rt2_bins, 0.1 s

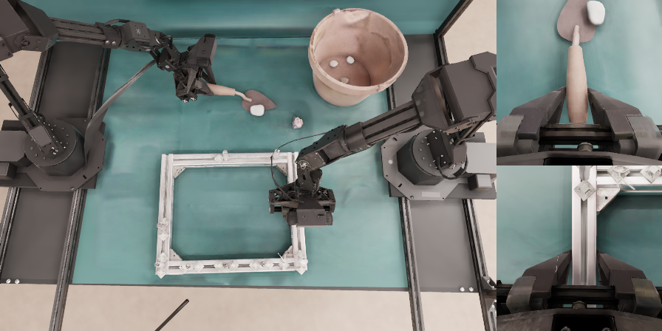R -166 -138 22, -52 -2 -85, -4 100 0, 30. L 195 94 47, -9 -59 -80, -99 13 2, 27. Camera -302 -6 895, 31 -1 -95, 2 -100 1

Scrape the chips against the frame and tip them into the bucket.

0 128 128 128 128 128 128 255 119 125 127 128 128 124 168
